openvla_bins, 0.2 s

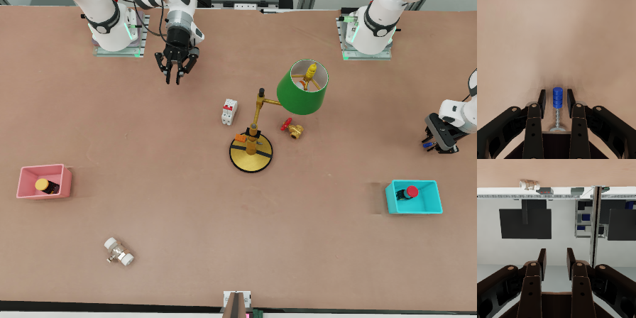R -211 -254 958, -7 97 -23, 100 7 -3, 29. L 697 -52 1093, -6 36 93, -30 -89 33, 34. Camera 1027, 0 -34 -94

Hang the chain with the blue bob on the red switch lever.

128 128 128 128 128 128 84 128 128 128 128 128 128 99
